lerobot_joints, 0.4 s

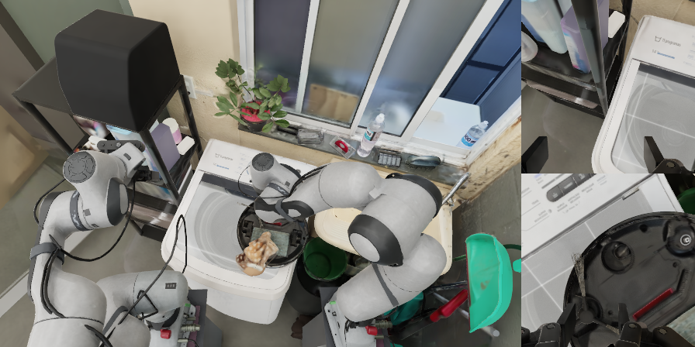R joints 21 3 19 -140 -16 147 102, 397 -28 337, 14 -6 -99, -77 -64 -7, 42. L joints 4 -63 6 -161 3 126 7, 350 389 593, 47 1 -88, 0 -100 -1, 88. Camera -171 9 1438, 53 -1 -85, -1 -100 1
{"right_j1.pos": 20.8, "right_j2.pos": 3.3, "right_j3.pos": 18.6, "right_j4.pos": -140.5, "right_j5.pos": -15.7, "right_j6.pos": 146.6, "right_j7.pos": 102.1, "right_grip.pos": 48, "left_j1.pos": 4.2, "left_j2.pos": -63.2, "left_j3.pos": 6.1, "left_j4.pos": -161.3, "left_j5.pos": 2.5, "left_j6.pos": 126.0, "left_j7.pos": 6.7, "left_grip.pos": 100}

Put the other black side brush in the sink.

{"right_j1.pos": 22.3, "right_j2.pos": 6.4, "right_j3.pos": 20.7, "right_j4.pos": -136.3, "right_j5.pos": -13.3, "right_j6.pos": 143.4, "right_j7.pos": 98.8, "right_grip.pos": 47, "left_j1.pos": 4.2, "left_j2.pos": -63.2, "left_j3.pos": 6.1, "left_j4.pos": -161.3, "left_j5.pos": 2.5, "left_j6.pos": 126.0, "left_j7.pos": 6.7, "left_grip.pos": 100}
